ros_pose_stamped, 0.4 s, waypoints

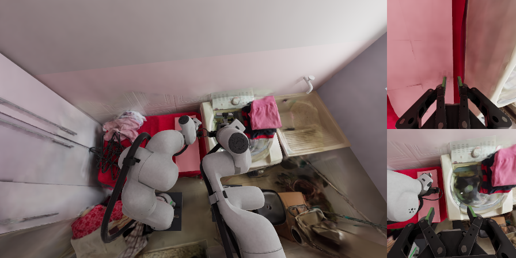R 353 -191 390, 49 -5 -87, -9 -100 1, 91. L 461 -78 62, 0 -25 -97, -3 -97 25, 35. Camera 61 -8 1119, 41 -5 -91, -11 -99 0
right_pose: {position: {x: 0.3531, y: -0.1908, z: 0.3904}, orientation: {x: 0.966, y: -0.044, z: 0.253, w: 0.015}}
right_gripper: {position: 0.0908}
left_pose: {position: {x: 0.4609, y: -0.0780, z: 0.0625}, orientation: {x: 0.992, y: -0.014, z: 0.003, w: 0.126}}
left_gripper: {position: 0.0350}

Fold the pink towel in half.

left_pose: {position: {x: 0.4638, y: -0.0434, z: 0.1733}, orientation: {x: 0.992, y: -0.014, z: 0.000, w: 0.123}}
left_gripper: {position: 0.0354}
